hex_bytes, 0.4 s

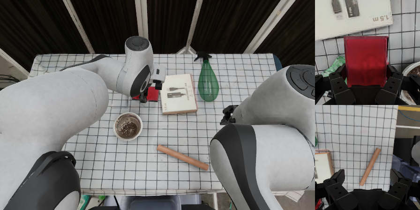R 215 535 111, 1 100 -3, 4 -3 -100, 85. L -47 739 362, 2 100 -1, -11 0 -99, 69. Camera 838, 1 93 38, 100 -1 0

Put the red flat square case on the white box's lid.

800800800800800800004A2C75F8077E980B722AA1
